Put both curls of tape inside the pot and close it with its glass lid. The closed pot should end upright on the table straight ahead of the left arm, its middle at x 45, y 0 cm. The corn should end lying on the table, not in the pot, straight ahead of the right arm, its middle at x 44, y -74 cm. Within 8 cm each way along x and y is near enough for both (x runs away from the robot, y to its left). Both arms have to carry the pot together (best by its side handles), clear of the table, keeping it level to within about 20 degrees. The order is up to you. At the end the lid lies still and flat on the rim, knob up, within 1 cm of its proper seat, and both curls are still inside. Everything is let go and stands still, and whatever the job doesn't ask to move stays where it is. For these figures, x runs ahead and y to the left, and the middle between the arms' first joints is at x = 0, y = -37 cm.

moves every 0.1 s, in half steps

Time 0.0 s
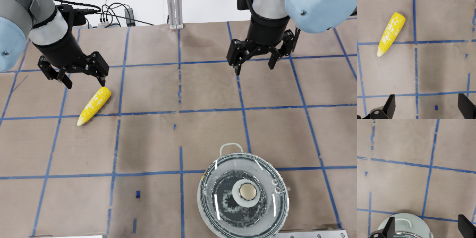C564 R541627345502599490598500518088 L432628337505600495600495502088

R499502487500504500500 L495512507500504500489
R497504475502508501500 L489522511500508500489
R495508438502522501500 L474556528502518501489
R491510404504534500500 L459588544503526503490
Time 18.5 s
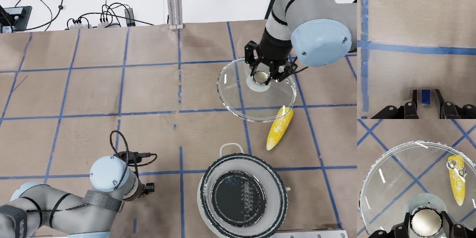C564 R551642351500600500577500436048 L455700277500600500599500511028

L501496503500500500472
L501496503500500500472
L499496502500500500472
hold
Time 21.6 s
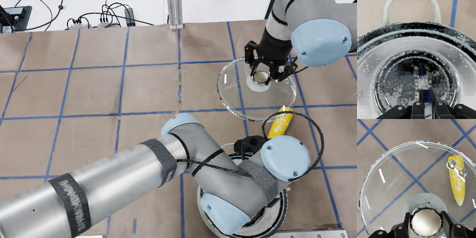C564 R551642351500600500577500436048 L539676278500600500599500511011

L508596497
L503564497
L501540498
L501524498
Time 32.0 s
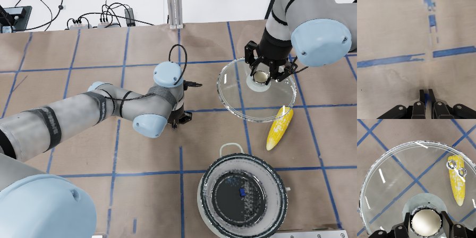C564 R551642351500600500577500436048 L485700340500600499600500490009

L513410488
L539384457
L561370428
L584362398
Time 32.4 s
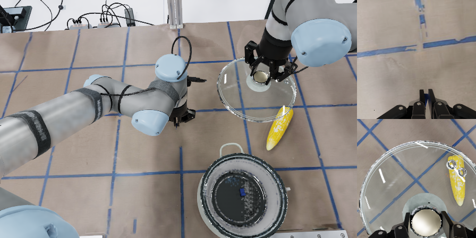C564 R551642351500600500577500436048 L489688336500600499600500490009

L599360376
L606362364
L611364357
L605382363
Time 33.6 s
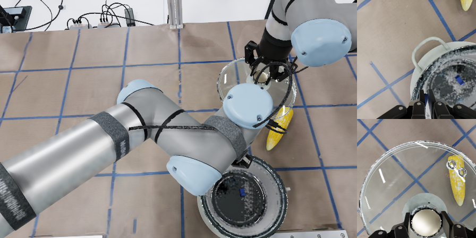C564 R551642351500600500577500436048 L523659292500600499581500442009

L598498373500648500491
L584508392500636500491
L571516408500626500491
L561532423500594500491
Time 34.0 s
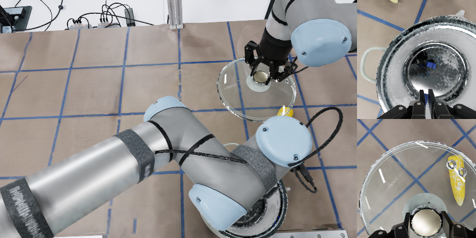C564 R551642351500600500577500436048 L534660279499600499536500407009

L555546432501566498491
L546580445501538498491
L535610456501520498491
L523626468500510500491
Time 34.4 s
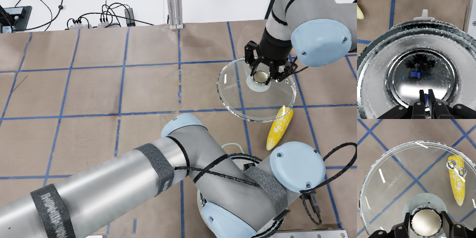C564 R551642351500600500577500436048 L539668272500600500516500401009

L515632478
L510612487
L506590491
L504560495
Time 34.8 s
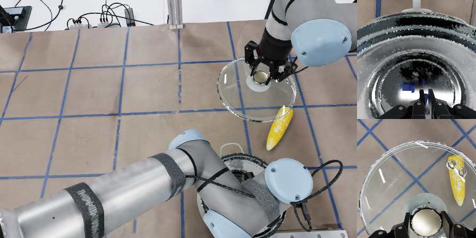C564 R551642351500600500577500436048 L541682270500600500514500401009

L501536498
L501518498
L500508500
hold
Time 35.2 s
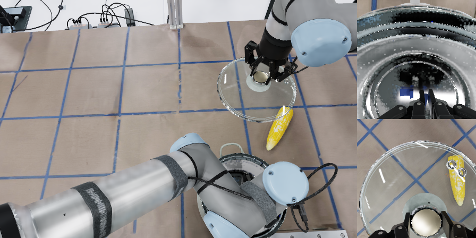C564 R551642351500600500577500436048 L541685270500600500514500401009

hold
hold
hold
L500500500500500500516
L500498500500500500516
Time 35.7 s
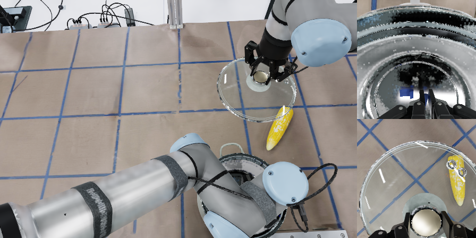C564 R551642351500600500577500436048 L541686270500600500514500401009

L500498500500500500516
L500498500500500500516
L500484500500500500505
L500472500
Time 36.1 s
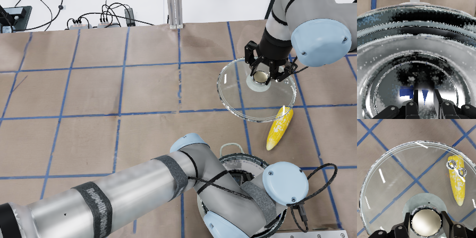C564 R551642351500600500577500436048 L541685270500600500514500401025

L500432500
L502396501
L496364505
L488340508
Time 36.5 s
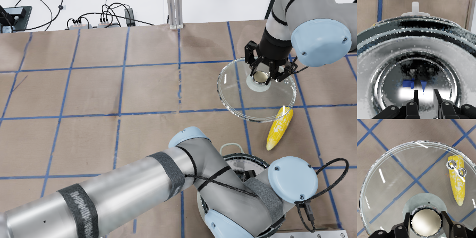C564 R551642351500600500577500436048 L541675270499600499514500401025

L465348518
L442362531
R498500484 L404396550
R495500470 L373426565
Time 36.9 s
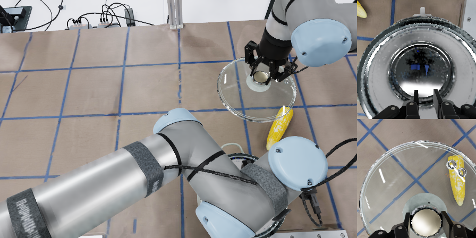C564 R551642351500600499577500436048 L534659273500600500514500401025

R486500423 L345454580
R478500383 L325476587
R468500338 L315488592
R461500308 L309494594
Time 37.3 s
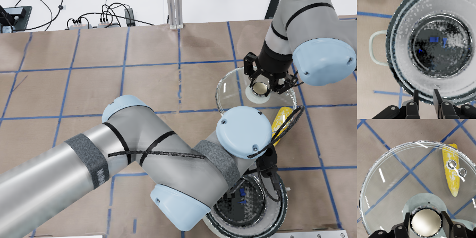C564 R548642338500600499577500436048 L515655283500600500514500401025

R458502287 L309498594
R456502276 L313498591
R455504269 L334498582
R456504267 L352498572
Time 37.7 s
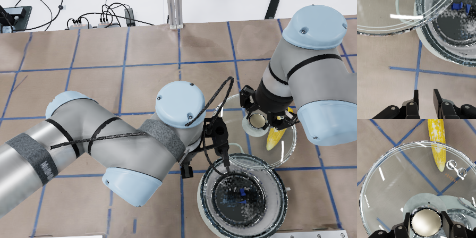C564 R543642312500600500577500436048 L493654294500600499514500401025

R457504269 L385500555
R458506272 L415500541
R464518300 L445500525
R470528328 L468500515
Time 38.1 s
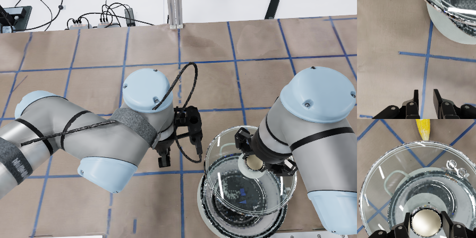C564 R538643286500600500577500436048 L481655300500600499514500401025

R478550377 L484498509
R487568419 L491498505
R493570454 L497498503
R496566477
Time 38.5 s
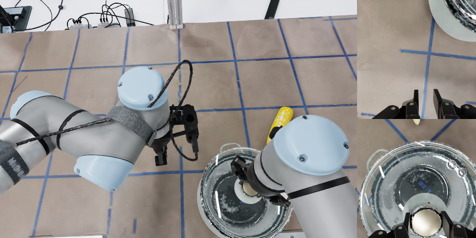C564 R536649274500600500577500436048 L480654301500600500514500401025

R498556488
R500546496
R499532497
R501522498
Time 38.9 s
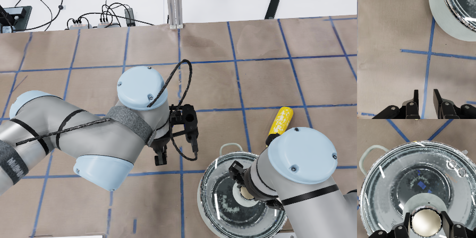C564 R536655273500600500577500436048 L480654301500600500514500401025

R501512498
R501508498
R500504500
hold
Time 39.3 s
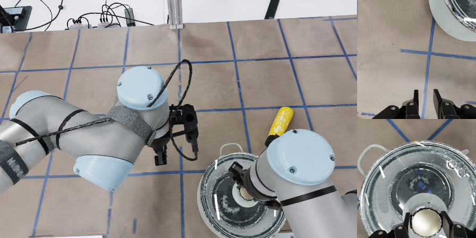C564 R536656273500600500577500436048 L480654301500600500514500401025

hold
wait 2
R500500500501500498516
R500498500501500498516
R500498500501500498516
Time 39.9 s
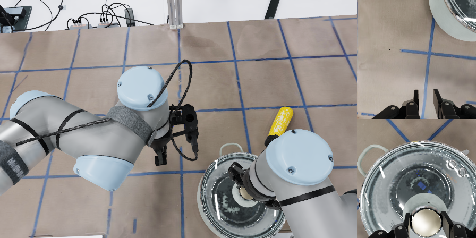C564 R536656273500600500577500436048 L480654301500600500514500401025

R500496500500500500516
R500484500500500500515
R500470500
R500448496
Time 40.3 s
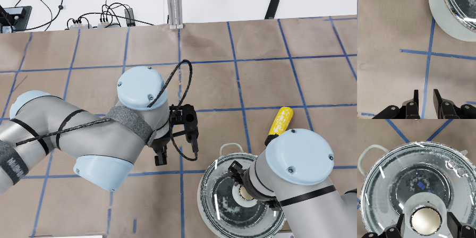C564 R536655273500600500577499436063 L480654301500600500514500401025

R499428491
R501430470506514496500 L514502503
R503440449509528493500 L527504507
R505460418514548486500 L569508515
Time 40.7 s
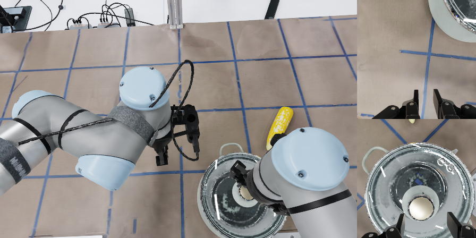C564 R536647270502600501574499433063 L481655301500600499514499401025

R506478393518562481500 L605510523
R507502376520570478461 L649514532
R509524366518572477461 L681516538
R510548368515572478461 L698518543
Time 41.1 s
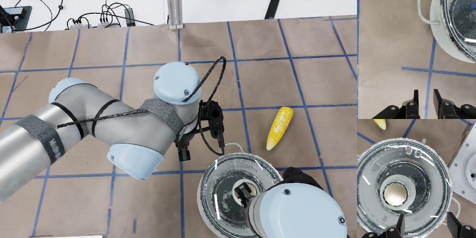C564 R536646256512599507553499415057 L497656304500600500514500401025

R511564371513570479490 L706520544
R510572379509564482474 L691520540
R511574388507560483489 L673518535
R509564409505548487500 L636514527
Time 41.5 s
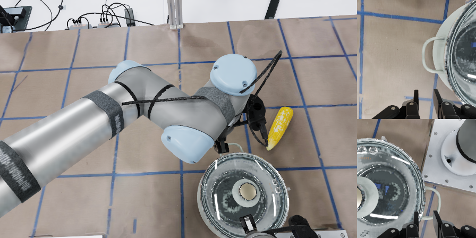C564 R537654241521598506528500404024 L519658309500600500514500401025

R507552429503538488500 L602510519
R506534453501524492500 L566506512
R505522472500514496500 L538504507
R502512484501508498500 L520502504
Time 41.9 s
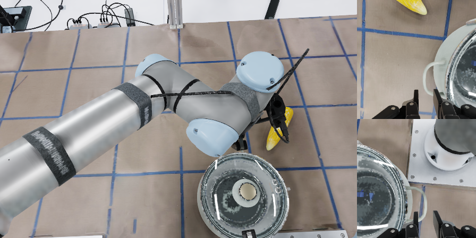C564 R538659235525597504516500401025 L529659311500600500514500401025

R501506492 L510502502
R501504496 L504500501
hold
hold
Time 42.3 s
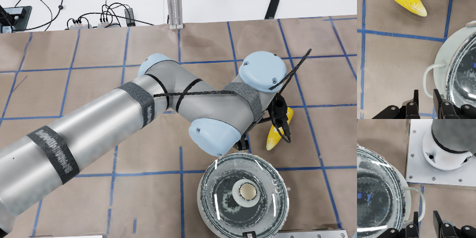C564 R538660234526597504514501401025 L530660311500600500514500401025

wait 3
R503508499 L500510500
R504518500 L503520499
R512542498 L503544499
R515562500 L503566497
R519574501 L503580497
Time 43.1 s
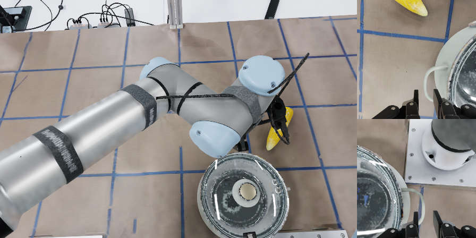C564 R539664234525597504514501401025 L530664311500600500514500401025

R523582503 L501588496
R520570504 L501576496
R516558504 L500564496
R512538503 L499542497
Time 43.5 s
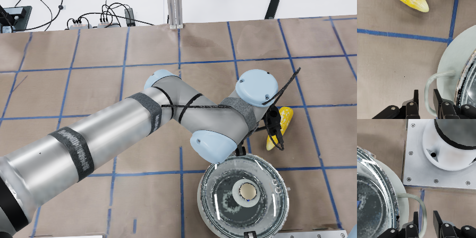C564 R541672234525597504514501401025 L531673311500600500514500401025

R507524503 L499526497
R504512501 L499516497
R502506501 L499508497
L499506497
